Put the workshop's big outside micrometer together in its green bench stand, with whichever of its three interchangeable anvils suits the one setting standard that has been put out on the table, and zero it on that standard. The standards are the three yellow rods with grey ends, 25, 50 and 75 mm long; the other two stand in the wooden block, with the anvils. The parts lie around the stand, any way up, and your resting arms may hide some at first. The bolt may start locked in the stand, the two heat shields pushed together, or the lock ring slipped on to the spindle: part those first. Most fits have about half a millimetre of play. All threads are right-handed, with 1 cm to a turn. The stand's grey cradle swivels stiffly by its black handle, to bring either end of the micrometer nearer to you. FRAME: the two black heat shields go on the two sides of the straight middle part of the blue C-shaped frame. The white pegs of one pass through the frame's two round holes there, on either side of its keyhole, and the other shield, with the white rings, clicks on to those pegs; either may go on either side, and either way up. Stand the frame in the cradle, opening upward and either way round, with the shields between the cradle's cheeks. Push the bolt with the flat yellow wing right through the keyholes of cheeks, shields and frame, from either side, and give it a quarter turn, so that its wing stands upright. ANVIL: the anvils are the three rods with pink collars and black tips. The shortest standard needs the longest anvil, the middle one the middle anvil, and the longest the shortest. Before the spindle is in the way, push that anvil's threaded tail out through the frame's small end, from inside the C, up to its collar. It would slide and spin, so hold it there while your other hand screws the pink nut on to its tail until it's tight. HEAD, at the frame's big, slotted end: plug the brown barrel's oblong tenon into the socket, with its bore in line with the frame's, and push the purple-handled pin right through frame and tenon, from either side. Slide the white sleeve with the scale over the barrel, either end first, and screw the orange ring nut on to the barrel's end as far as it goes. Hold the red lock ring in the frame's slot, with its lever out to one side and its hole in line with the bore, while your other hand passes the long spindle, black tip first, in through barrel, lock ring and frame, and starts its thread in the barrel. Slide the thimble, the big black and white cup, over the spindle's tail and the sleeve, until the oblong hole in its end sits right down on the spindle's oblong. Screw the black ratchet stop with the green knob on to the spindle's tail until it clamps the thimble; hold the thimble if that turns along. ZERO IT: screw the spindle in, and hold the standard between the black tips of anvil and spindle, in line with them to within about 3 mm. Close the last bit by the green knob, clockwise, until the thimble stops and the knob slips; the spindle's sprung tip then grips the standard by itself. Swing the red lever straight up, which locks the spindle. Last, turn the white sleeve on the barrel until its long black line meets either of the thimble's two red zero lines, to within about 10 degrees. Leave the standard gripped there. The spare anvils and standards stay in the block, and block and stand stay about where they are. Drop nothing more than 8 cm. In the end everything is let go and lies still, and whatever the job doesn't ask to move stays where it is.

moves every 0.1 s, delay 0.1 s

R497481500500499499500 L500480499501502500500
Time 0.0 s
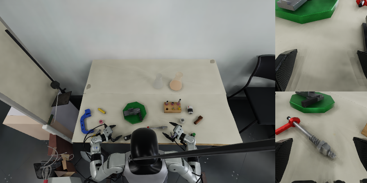C558 R542749339426528561562496578084e569729267 L460759338578540548553497415084e437733270

R495463499500498498500 L500460498502504501500
R481468498499491496500 L500462498507505506500
R469487497499486495500 L500477499512504511500
R462502496498482494500 L499490499515504514500
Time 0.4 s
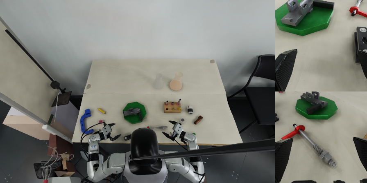C558 R538741338423532555557494582084e573726268 L460750337579541546549503413084e434730269

R460507494497481492500 L497492500516504517500
R461509494496481491500 L497493500517505517500
R461510493496481490500 L497493500517505517500
R462511493496481490500 L497493500517505517500
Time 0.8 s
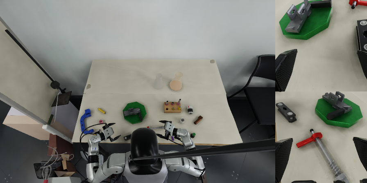C558 R524742337415539535535492593084e575726277 L459747337573547549542526413084e434729267

R462511492496481490500 L497493500516504517500
R462512491496481491460 L498493500516504517500
R463513491496481490460 L498494500516504517500
R463513491495481490475 L498494500517505517500
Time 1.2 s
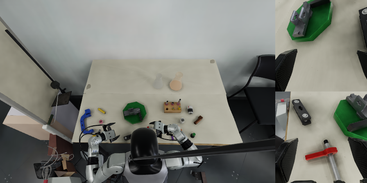C558 R510744334414549514511492599060e573726290 L459745337566552554529549418084e434728264

R464513492495481490494 L497494500517505517500
R465514492495481490500 L497493499516504517500
R468513493496483490500 L498494499515504515500
R479511495497489492500 L498495500511503511500
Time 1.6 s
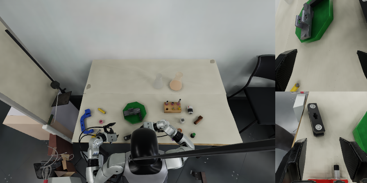C558 R497747331419558491486496599045e566727305 L458743336559554560513567427084e435728262

R483509497498491493500 L498496500509502509500
R484506499499491494500 L498497499508502509500
R483503500499491495500 L498497499508502508500
R487504500499492496500 L498497500507502507500
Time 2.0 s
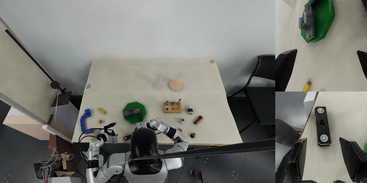C558 R489750329425563479473500596045e559726312 L458742336555554564502575434084e435728261

R491502501500495497500 L499498500505501505500
R495500502502497498500 L498497499508502509460
R497498503 L498496499512503513460
R498497504 L498495499515504516460
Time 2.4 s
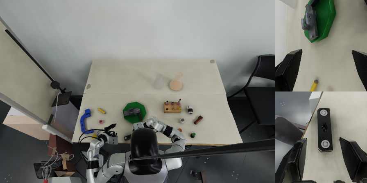C558 R487752328429565474468503595045e555726315 L458741336552553567494581441060e436728260

R498496504 L498495499515504516463
R498496504 L498495498515504516476
R498496504 L498495498515504517491
R499497503 L498495498515505517500
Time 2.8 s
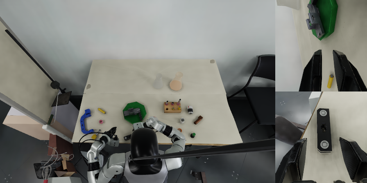C558 R487751329429566474467502595045e555726315 L457739336546549574475587457015e438729259

R500499502 L498495498515505517500
L498497498510503511500
L499499499504501506500
hold
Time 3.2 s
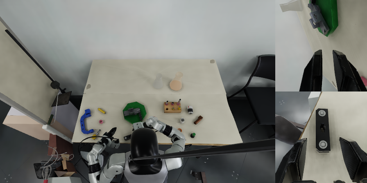C558 R487751329429566475467501595045e555725316 L457737335542546579459586472015e440731258

hold
hold
hold
R494506498499500501500
R489512497
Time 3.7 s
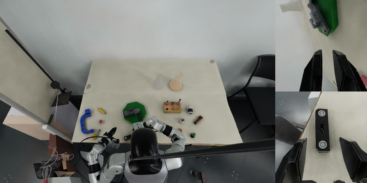C558 R486751329429566475467501595045e555726316 L457737335541546579458586472015e440731258

R490513496
R492514496
R493512496499500500500
R493511496
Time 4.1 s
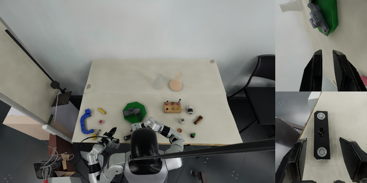C558 R483754328428565474467501594045e552727315 L457737336541546579458586472015e440731258

R494510496
R494509496
R496507496
R496507496
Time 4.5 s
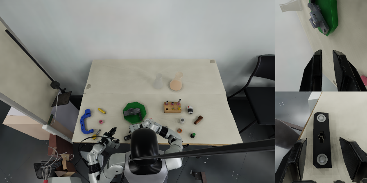C558 R480757327428565474467501594045e550728315 L457737336541546579458586472015e440731258

R496507496
R496506496
R498505497
R499504497
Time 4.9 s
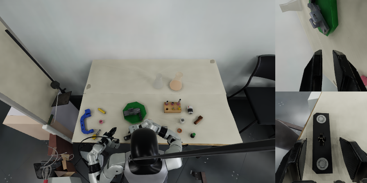C558 R479758327428565474467501594045e549729315 L457737336541546579458586472015e440731258

R499503497
R499502497499500500460
R500502497499500500460
R500503497499500500471
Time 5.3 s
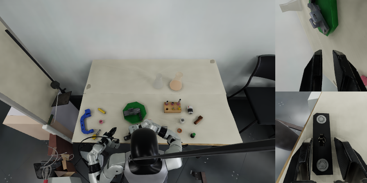C558 R479758327428565474467501594027e549729315 L457737336541546579458586472015e440731258

R500502497499500500477
R500502498499500500477
R500501498499500500477
hold
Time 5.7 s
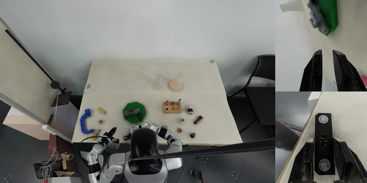C558 R479759327428564474467502594024e549729314 L457737336541546579458586472015e440731258

hold
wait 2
L511505503
L523510506
R500495500 L532513507
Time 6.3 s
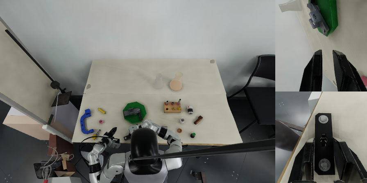C558 R479759326428564474467502594024e549729314 L459738336540546579457586472015e441732258

R500491500 L534514507
R500486500 L523510504
R499483501 L512505501
R506475503498503503490 L505502500
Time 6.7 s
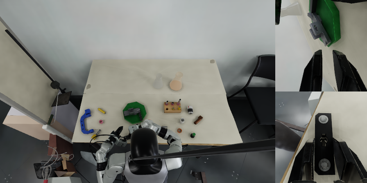C558 R479757326428565474468502595024e550729314 L467742339540546579457586471015e447737261

R512468504495506506490 L504500500
R519464508493509509490 L504500500
R522465510492510510490 L504499500
R520471511493509509490 L503499500
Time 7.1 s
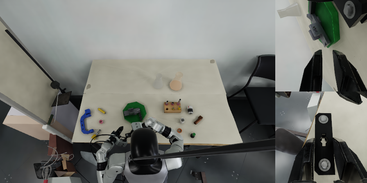C558 R484747328423559476476507597024e553728314 L468742339540547579457586471015e447737261

R519472515493510510490 L502499500
R521472519491512511490 Le505504502
R516480515494509508490 Le505504502
R509487517493509508490
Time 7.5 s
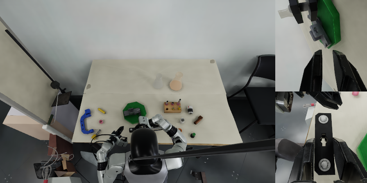C558 R490739334414548482487514598024e558728312 L469742339541546579457586472015e448738261

R504491520492511509490
R490499524490515510490
R480506522490515510490
R481508516493510507490
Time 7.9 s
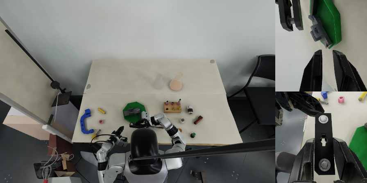C558 R489737340408537490499524597024e556729311 L469741339541546579457586472015e448738261

R485509511496507504490
R485508508498505502490
R484508505498504501490
R487508505499504501490
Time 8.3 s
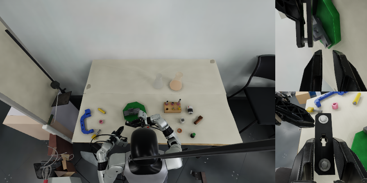C558 R482740343405531496506531595024e550733310 L468742339541546579457586472015e448738261

R489506504
R491505503500502501490
R492505502
R492504502500501501490 Le505503502
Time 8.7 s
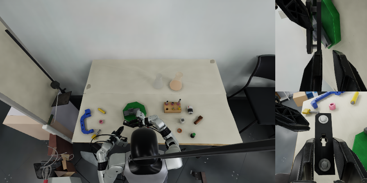C558 R479742344405530499509533594024e547734310 L468742339541546579457586472015e449738261

R492504502500501501490 Le505503502
R492503502500501501490
R495502501
R497501500
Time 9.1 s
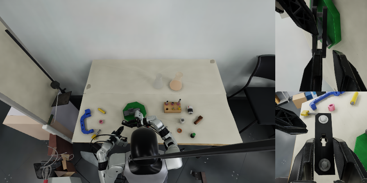C558 R476743345404529500510535593024e545734309 L468742339541546579457586472015e449739262

hold
hold
hold
hold
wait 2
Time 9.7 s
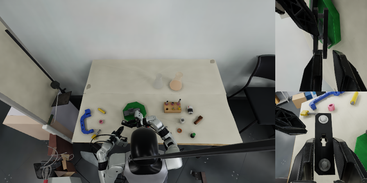C558 R476744345404529500510534593024e545735309 L468742339541546579457586472015e449739262

hold
hold
L501502503
L502503505499500499500
L503505507
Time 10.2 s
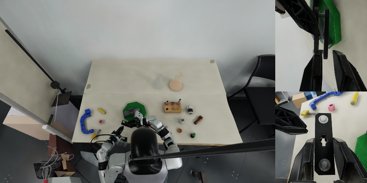C558 R476744345404529500510534593024e545735309 L469742339541546579458586472015e450739262

L503506507498501499500
L502506507
L502506505
L501504503
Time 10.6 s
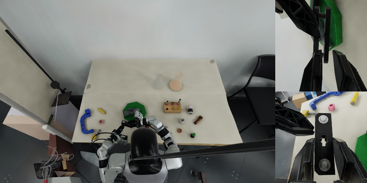C558 R476744345404529500510534594024e545735309 L469743342542546578459586471015e450740265

L501502502
hold
hold
hold
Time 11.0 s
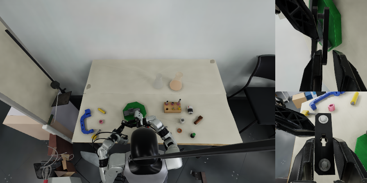C558 R476744345404529500510534594024e545735309 L470744342542547578459586471015e450741266

hold
hold
L501501502501499500500
L502502504
L503503506
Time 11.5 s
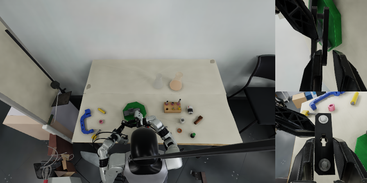C558 R476744345404529500510534594024e545735309 L470744343542546578459586471015e450741266

L502502504
L502503503
L503503504
L503503505
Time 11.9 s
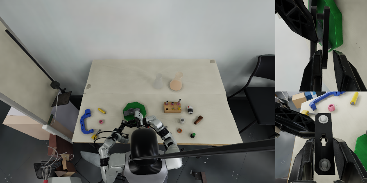C558 R476744345404529500510534594024e545735309 L470745344542546578459586471015e451741267

L503502504
L502500502
L502499501
R500499498 L502499501
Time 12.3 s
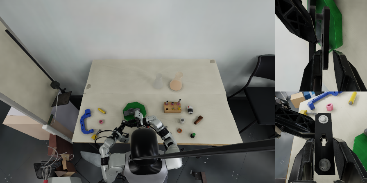C558 R476744345405530501512533594024e545735309 L471746345541547578459586471014e451742268

R500499498 L502499501
hold
R499499498
R499499498
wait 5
L501500501
L502500503501501500500
L502500502
hold
L500501500500500500485
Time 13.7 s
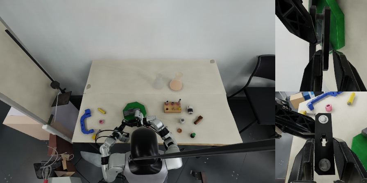C558 R476744346404530502512533594024e545734309 L471745346542546579459587472014e451742269

L500501500500500500485
R499499499 L499502500499500500493
R499499499 L499502500499500500493
R499499499 L499502500499500500493
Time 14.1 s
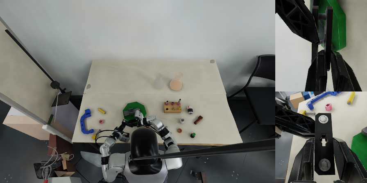C558 R476744346405530502513533593024e545734310 L472745346543545579459587473007e452742269

R499499499 L499502499
R499499499 L499502499
R499499499 L499502499
R499498498 L499502499
R499499499 L499502499
R499499499 L499502499
R499499499 L499502499
R499499499
R499499499 L499502499
R499498499
R499499499 L499502499
R499499499
R499499499
R500497499 L498503499
R500495499 L497505499
R501494500 L497507498
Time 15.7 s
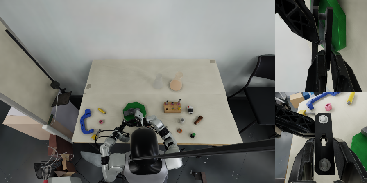C558 R477744346405530502513533593024e545734310 L472745346543544579460587473007e452742269

R501492500 L496508498
R501491501 L494509498
R501490501 L493510498498498502494
R501489501 L492512497497498502494
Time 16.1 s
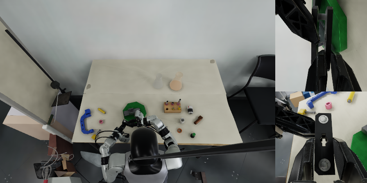C558 R477744346405531501513535593024e545734310 L473745346545542579461589476007e452742269

R501488502 L492513497497498503494
R501489502 L491513497496497503494
R500489502502500502490 L491513497495497504494
R500490502502500502490 L490513498495497504494
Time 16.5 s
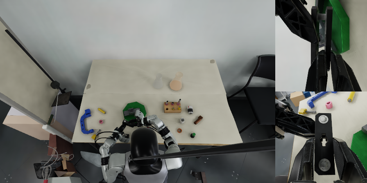C558 R478744346405532501513535593024e546734310 L473745346547539579462590479007e452742268

R499490502503500502490 L490513498495497504494
R499490502503500503490 L490514498494496504494
R499490502503500503490 L490514497494496504494
R499491502502500503490 L490514497494496505494
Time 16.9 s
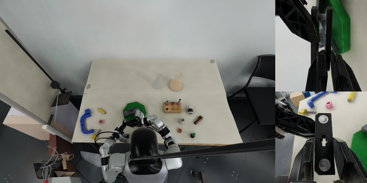C558 R478743346405532501513535593024e546734310 L473744346547538580462590480007e452742268

R499492502502500502490 L490515498494496505494
R499493502 L489516498493496505494
R499495501 L490516497493496505494
R499496501 L490517497493496505494
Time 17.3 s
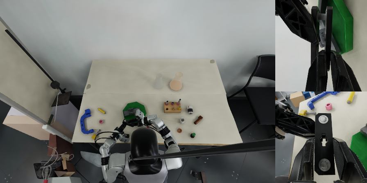C558 R478742346405532501513535593024e546734311 L473743347547536580462591481007e452742268

R499497500 L489518496492496505494
R499498500 L489518496492497505494
R499498500 L489518496492497505494
L489519496492497505494
L490519496492496505494
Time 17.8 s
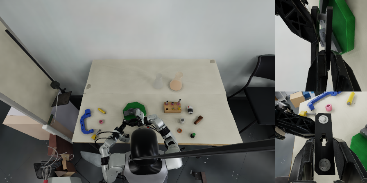C558 R478742346405531502513535593024e546733311 L473743347547536580462591482006e452742268

R500500500 L500500500500500500494
hold
L499504499
R500504498 L498508497497499501494
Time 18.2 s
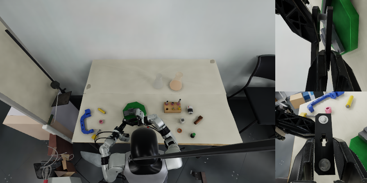C558 R478740347405530502513533594024e546733311 L473742347548534581463592484006e452742269

R500504498 L498509497496499502494
R500504498 L498508497496500502494
R500504498 L498509497496500502494
R500504498 L498509497496500502494
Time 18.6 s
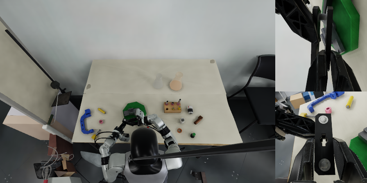C558 R478740347405530502512533594024e546733311 L473741347548533581464592484006e452742269

R500505498 L498509497496499502494
R500504498 L498509497496499502494
R500504498 L498509497496499502514
R500504498 L498509497496500502500
R501506501498501498490 L498508497497500502496
R503508503498503497490 L499506498498500502491
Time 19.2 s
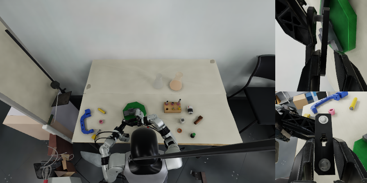C558 R477739345404528500509533594024e546733311 L473742347547535581464591482015e452742269

R503506503499503497490 L498506498
R503504504500502498490 L498506498
R503503504 L498504499
R503503504 L498503499
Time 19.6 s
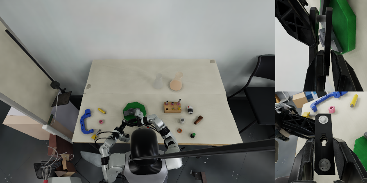C558 R477740345404530499510535593024e546733311 L473743347547535581463591482009e452742269

R503502504 L499502499
R503502503 L498501499493497503500
R503501503 L497500498486495507500
R502501503 L498500500489496505500
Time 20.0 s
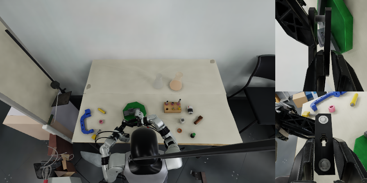C558 R477740345404529500510534594024e546733311 L472745346543544579459587473010e452742269

R502506501498502498490 L507487504
R502507501497502498490 L507490506503501497500
R502506501498501498490 L507490506505501497500
R502504500 L505490506505501497500
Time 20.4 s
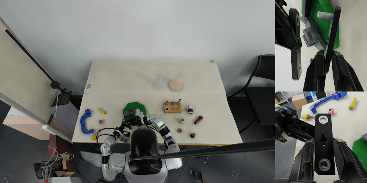C558 R477740346404529500510533594024e546733311 L472747346539553575456582464010e451742271

R501503500 L504490505505500497500
R501502499 L504490504504501497500
L504489504505501497500
L505489504505501497500
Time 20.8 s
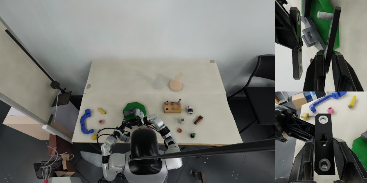C558 R477740346404529501511534593024e546733311 L472747346539553576457583464010e452743271

L504490503504501497500
L503493502502501498500
L502496501
hold
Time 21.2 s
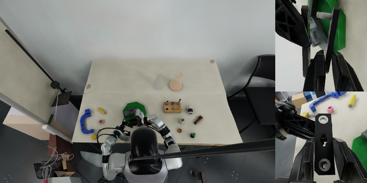C558 R477740346404530501511534593024e546733311 L473745347540550577458585467010e452743271

hold
hold
L500500500500500500490
L500500500500500500490
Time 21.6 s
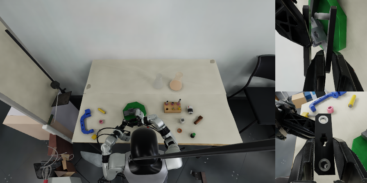C558 R477740346404530501511534593024e546733311 L473745347541549577458585467008e451743272

L500500500500500500494
L500500500500500500494
L500500500500500500494
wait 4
L498504499
L496507497
L494508497498499499494
